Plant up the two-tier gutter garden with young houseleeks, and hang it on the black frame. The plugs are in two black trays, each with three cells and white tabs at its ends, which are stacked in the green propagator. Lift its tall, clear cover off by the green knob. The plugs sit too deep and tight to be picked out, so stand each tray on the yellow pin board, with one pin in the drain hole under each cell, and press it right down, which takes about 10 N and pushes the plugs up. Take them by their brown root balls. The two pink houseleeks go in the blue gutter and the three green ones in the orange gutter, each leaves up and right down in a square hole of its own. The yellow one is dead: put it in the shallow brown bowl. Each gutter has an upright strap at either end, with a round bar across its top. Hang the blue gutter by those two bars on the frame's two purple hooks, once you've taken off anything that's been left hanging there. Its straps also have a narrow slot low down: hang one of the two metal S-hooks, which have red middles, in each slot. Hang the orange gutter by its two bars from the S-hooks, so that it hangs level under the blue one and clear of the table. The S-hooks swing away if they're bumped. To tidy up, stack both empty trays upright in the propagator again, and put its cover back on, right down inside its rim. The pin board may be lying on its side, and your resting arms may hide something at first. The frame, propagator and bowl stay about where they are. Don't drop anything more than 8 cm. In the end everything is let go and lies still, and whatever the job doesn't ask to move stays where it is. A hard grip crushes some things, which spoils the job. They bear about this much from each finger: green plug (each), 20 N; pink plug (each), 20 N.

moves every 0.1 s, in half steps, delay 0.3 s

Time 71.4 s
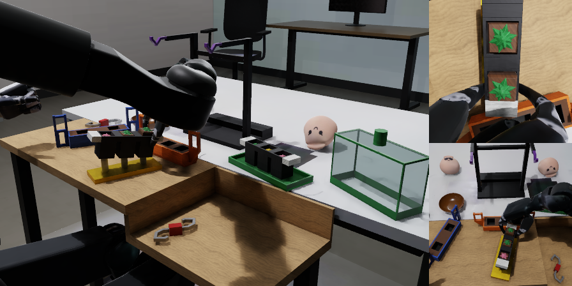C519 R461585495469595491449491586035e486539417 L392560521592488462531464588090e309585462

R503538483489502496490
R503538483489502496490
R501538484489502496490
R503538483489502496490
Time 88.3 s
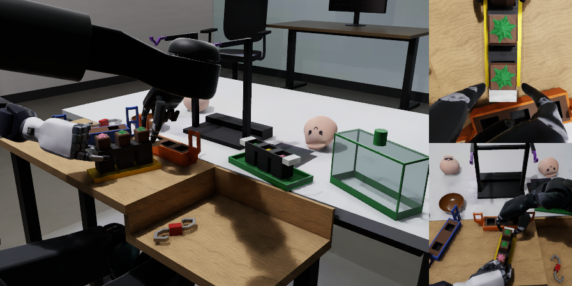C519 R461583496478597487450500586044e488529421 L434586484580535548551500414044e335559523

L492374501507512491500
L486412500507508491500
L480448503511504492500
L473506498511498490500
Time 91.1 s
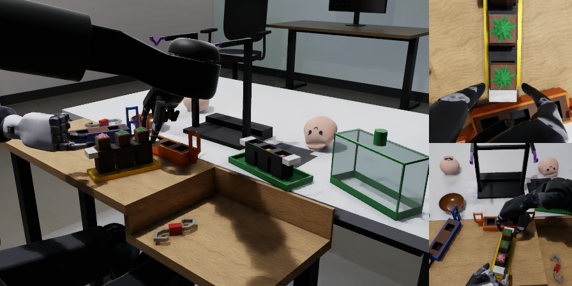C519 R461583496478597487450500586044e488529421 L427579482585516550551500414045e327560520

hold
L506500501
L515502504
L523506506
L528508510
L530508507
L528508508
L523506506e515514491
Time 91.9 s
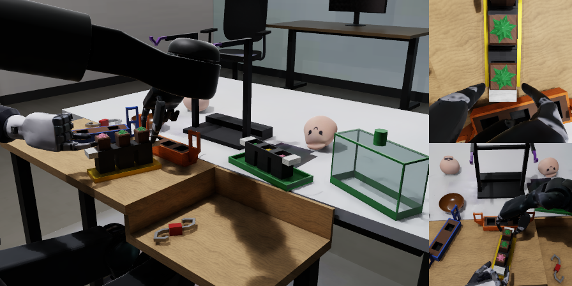C519 R461583496478597487450500586044e488529421 L429579483585515550551499414045e328561520

L519506507e511514490
L511508502500500502495
L502514500499500504495
L500510500499500504491
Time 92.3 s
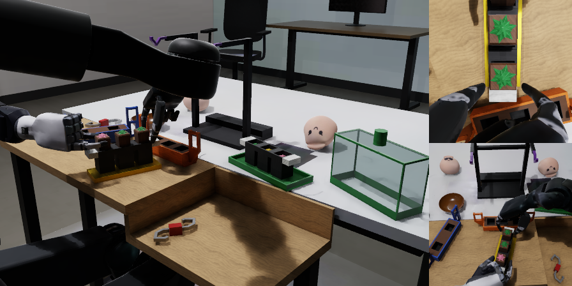C519 R461583496478597487450500586044e488529421 L434578484586513550551499414045e332562519

L498510502499498504491
L498510502501498504491
L498508500501500504491
L500506500500500502491
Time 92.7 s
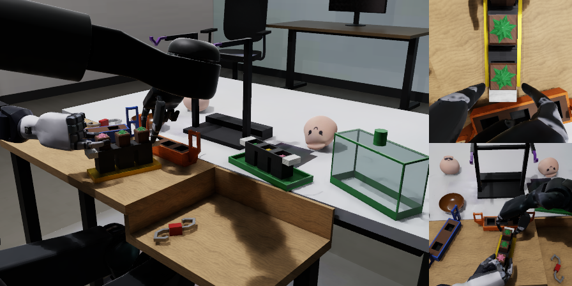C519 R461583496478597487450500586044e488529421 L435579484586513550550499414039e333563519

L500504500500500502491
L500502502500500500491
L500502500500500500491
L500502502500500500495
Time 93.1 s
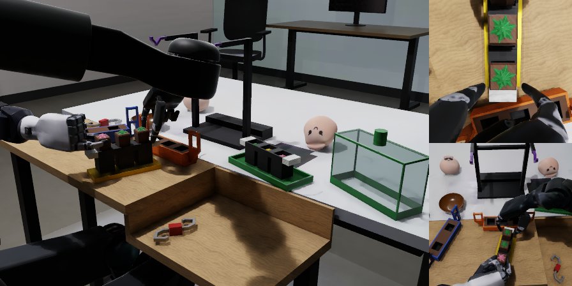C519 R461583496478597487450500586044e488529421 L435579484585514550551499414026e333563519

L500502502500500500495
L500490502500500500495
L500476502500498500505
L495460507
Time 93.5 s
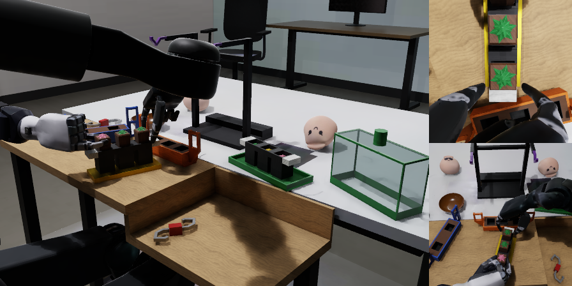C519 R461583496478597487450500586044e488529421 L435579484585514550551499414026e333563519

L492446512
L482440537
L469444560502500498500
L463454573
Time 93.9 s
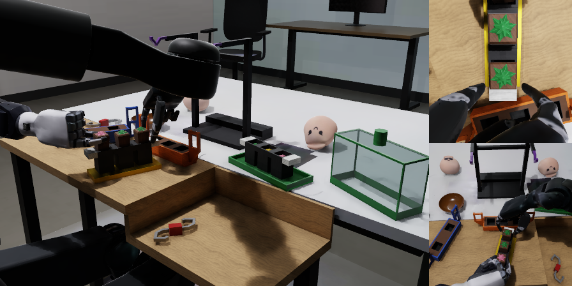C519 R461583496478597487450500586044e488529421 L435577484585517550551499414026e332561520

L462460575502498500500
L462466575
L475476555e458472501
L482484560508498501500e464476500
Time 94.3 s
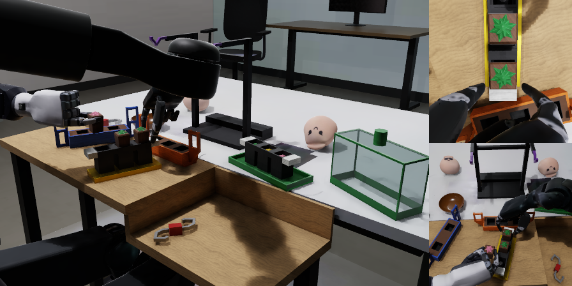C519 R461583496478597487450500586045e488529421 L430568493585517549551497414026e326552525

L478496562
L476498575505498507500
L485494584511498506500
L491496583513502508500
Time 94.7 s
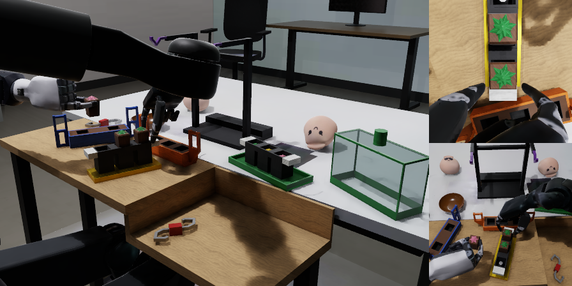C519 R461583496478597487450500586045e488529421 L426563504586516549550498413026e319545527

L498494587515502506500e497478509
L502490561511500502500e498492502
L501506555507500505500
L501520555506506509500
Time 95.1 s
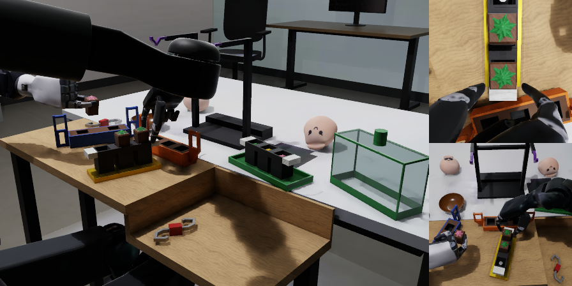C519 R461583496478597487450500586045e488529421 L423565518585519549549505413026e316539528

L506520572508506511500
L513524569506506511500
L516530560502508510500
L518530548499508508500
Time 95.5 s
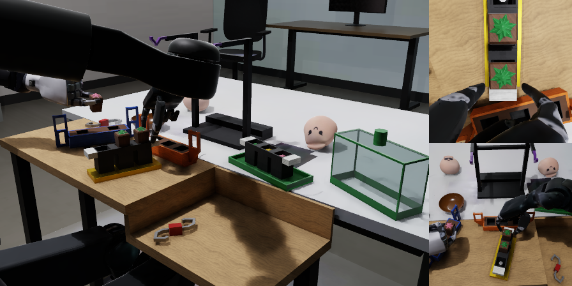C519 R461583496478597487450500586045e488529421 L422568530585521548547512412026e317537529

L517518532501504504500
L519514519500504502500
L516518512500506502500
L516518512500504502500
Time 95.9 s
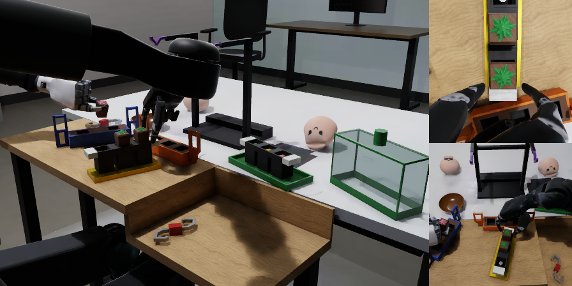C519 R461583496478597487450500586045e488529421 L423575541585528545542516411026e324538531

L515514508500504502500
L515510506
L512504502502504500500
L512504498
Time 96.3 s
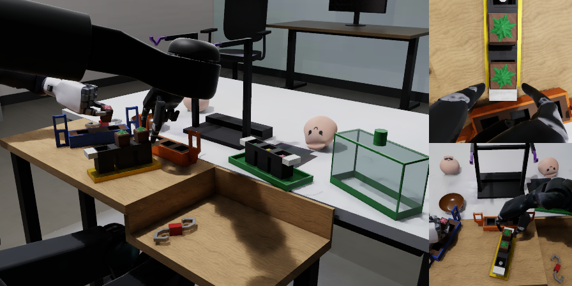C519 R461583496478597487450500586045e488529421 L425580544585532543540516410026e329540532

L512504496
L513508496
L513506494
L509502494
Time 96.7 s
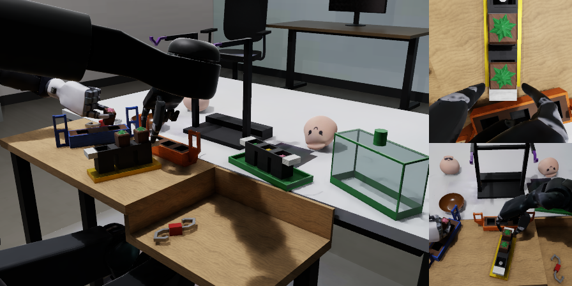C519 R461583496478597487450500586045e488529421 L427582545585532542539516409026e331541532

L505498495
L504496497
L504494497
L504494497
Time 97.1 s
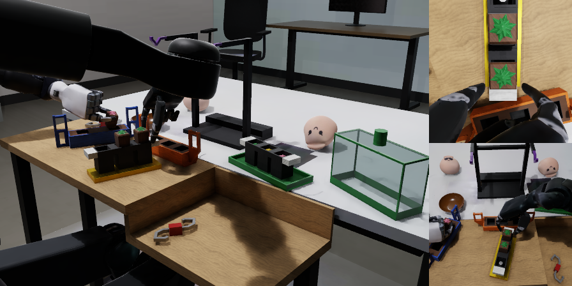C519 R461583496478597487450500586045e488529421 L428584545585532542539516409026e333543532

L502496498
hold
hold
hold
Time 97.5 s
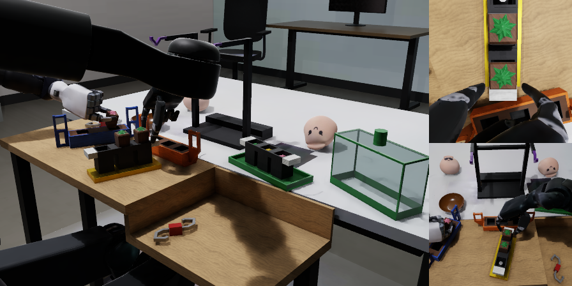C519 R461583496478597487450500586045e488529421 L428583545585532542539517409026e333543532

L504502499500502500500
L508504497
L512506496
L513508496500502502500
L513508496
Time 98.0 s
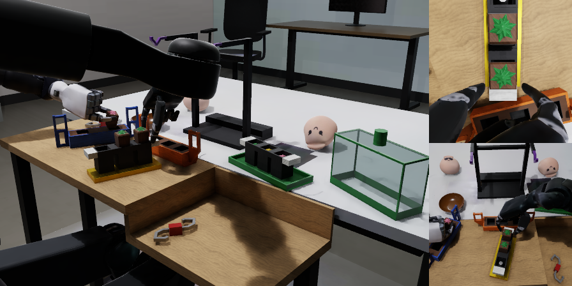C519 R461583496478597487450500586045e488529421 L428583544586531541538517409026e334543532

L515506495
L510510496497500496500
L504514499497498492500
L500518502494498491500
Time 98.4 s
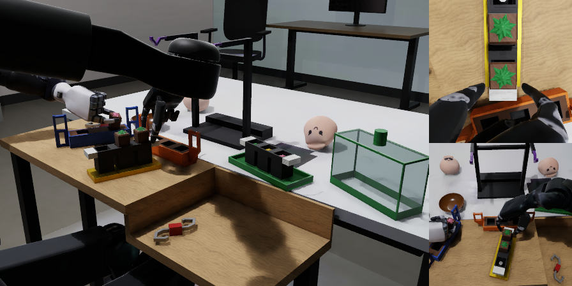C519 R461583496478597487450500586045e488529421 L431584543586532540536517408026e336544531

L496522501492498491500
L494520501493498497500
L498514498
L497506496
